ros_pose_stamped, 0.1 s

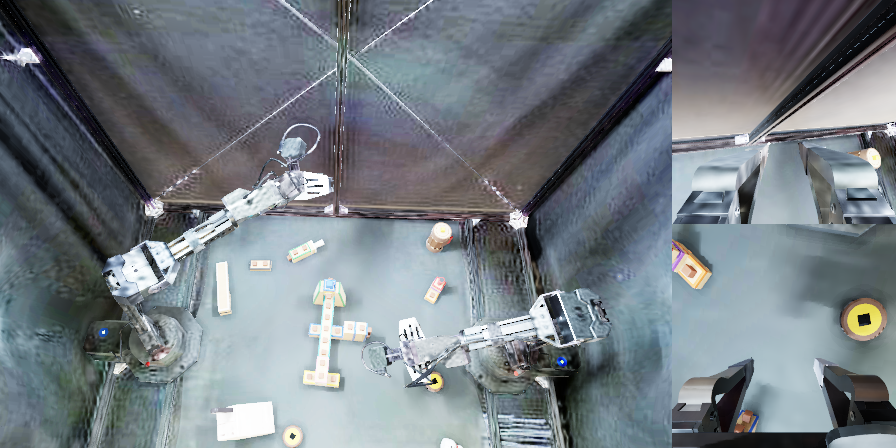R -4 -216 91, 21 -12 -97, -96 -22 -18, 60. L 368 46 294, 59 -43 -69, -17 -89 41, 25. Camera -220 6 1246, 44 0 -90, 3 -100 2
right_pose: {position: {x: -0.0042, y: -0.2160, z: 0.0911}, orientation: {x: -0.772, y: 0.624, z: -0.121, w: 0.022}}
right_gripper: {position: 0.0597}
left_pose: {position: {x: 0.3675, y: 0.0461, z: 0.2942}, orientation: {x: 0.918, y: -0.011, z: 0.323, w: 0.230}}
left_gripper: {position: 0.0252}

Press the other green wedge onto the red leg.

right_pose: {position: {x: -0.0656, y: -0.2368, z: 0.0722}, orientation: {x: -0.812, y: 0.547, z: -0.187, w: -0.086}}
right_gripper: {position: 0.0605}
left_pose: {position: {x: 0.3271, y: 0.0302, z: 0.2931}, orientation: {x: 0.955, y: 0.021, z: 0.208, w: 0.209}}
left_gripper: {position: 0.0251}
